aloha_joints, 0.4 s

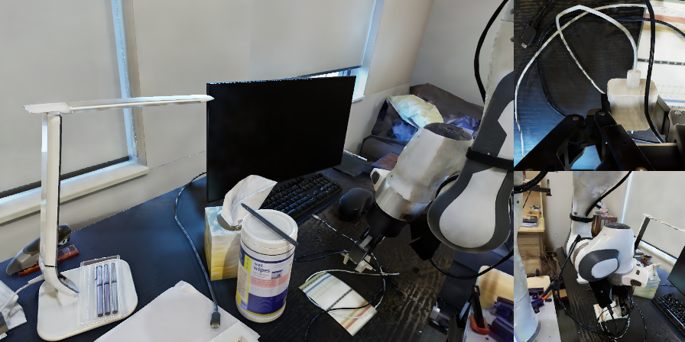R joints -4 9 -11 -169 -16 194 8, 365 -65 84, 24 -3 -97, 10 100 -1, 42. Camera 238 546 575, 51 -73 -46, -79 -60 8
[-0.069, 0.163, -0.192, -2.957, -0.280, 3.386, 0.137, 0.48]

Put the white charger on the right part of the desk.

[-0.258, 0.154, -0.194, -2.936, -0.389, 3.374, 0.231, 0.03]
